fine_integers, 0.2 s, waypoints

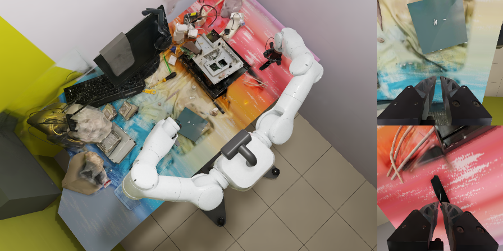R 281 -641 59, 0 0 -100, 89 -45 0, 9. L 314 150 124, 0 1 -100, -100 -3 0, 8. Camera 87 207 1494, 15 -13 -98, -66 -75 -1
28072,-64061,5873,-26711,-16442,22,921,31397,14968,12435,-22550,21799,63,816

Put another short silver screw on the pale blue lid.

28076,-64059,5875,-26705,-16448,10,1012,32168,8138,10816,-20950,23451,55,796
